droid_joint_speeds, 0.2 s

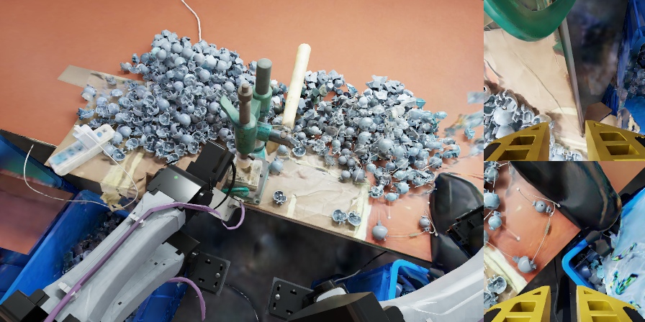R joints -49 69 68 -65 -2 -3, 180 -358 208, 29 -29 -91, -71 -71 0, 13. L joints -13 46 30 -57 -21 87, 165 184 84, 34 29 -89, -94 16 -31, 21. Camera -35 1 702, 44 14 -88, 31 -95 0

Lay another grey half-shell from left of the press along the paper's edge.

[0.00, 0.00, 0.00, 0.00, 0.00, 0.00, 0.86, 1.44, 0.17, -0.11, 0.26, 0.94, 0.67, 0.78]
